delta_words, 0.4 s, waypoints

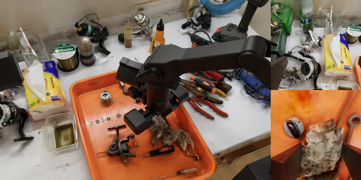R 61 641 359, 2 100 -1, 79 -1 61, 46. L -310 376 307, -27 64 72, 93 -2 36, 86. Camera 663, 0 81 59, 100 0 0

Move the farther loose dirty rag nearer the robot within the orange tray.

R up 16 tipaway 0 close 3 L right 0 tipaway 0
